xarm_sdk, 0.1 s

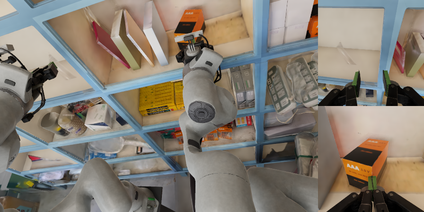R 463 -58 426, 97 13 -21, 13 -99 0, 1. L 254 343 627, 88 23 -41, 25 -97 0, 46. Camera -158 -197 1006, 51 34 -79, 10 -94 -33
right.set_servo_cartesian([462.7, -57.5, 426.1, -179.4, -78.0, 7.0])
right.set_gripper_position(5)
left.set_servo_cartesian([253.8, 343.3, 626.6, 179.5, -65.9, 15.0])
left.set_gripper_position(444)

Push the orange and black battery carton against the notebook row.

right.set_servo_cartesian([458.9, -57.3, 426.1, -181.1, -77.9, 8.5])
right.set_gripper_position(0)
left.set_servo_cartesian([253.7, 343.4, 626.5, 179.4, -66.0, 15.2])
left.set_gripper_position(437)
